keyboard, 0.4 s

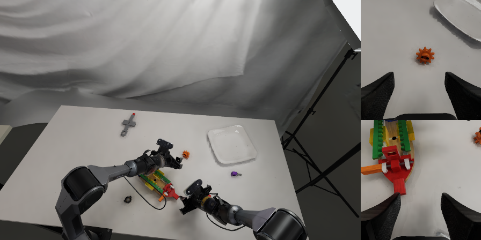R 54 863 285, -50 70 51, 75 7 65, 56. L -7 833 453, 49 68 54, 83 -17 -54, 72. Camera 919, 2 77 64, 100 -3 0

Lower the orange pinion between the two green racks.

R> a8 f2 s15 i3 q8 L> d14 f15 w5 i8 e5 x1
